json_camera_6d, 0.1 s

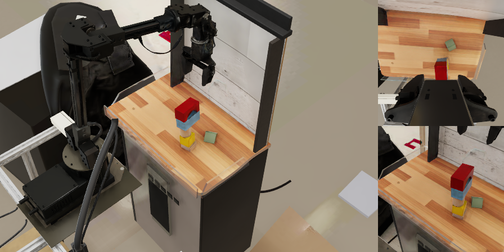R 19 -123 1169, -4 73 68, 72 50 -49, 56. Camera 980, 0 -68 -73
{"arm": {"position": [0.019, -0.123, 1.169], "rotation": [0.693, -0.471, 0.546, 0.720, 0.496, -0.486], "gripper": 0.056}}

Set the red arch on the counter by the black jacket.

{"arm": {"position": [0.012, -0.118, 1.164], "rotation": [0.684, -0.489, 0.542, 0.729, 0.493, -0.475], "gripper": 0.056}}
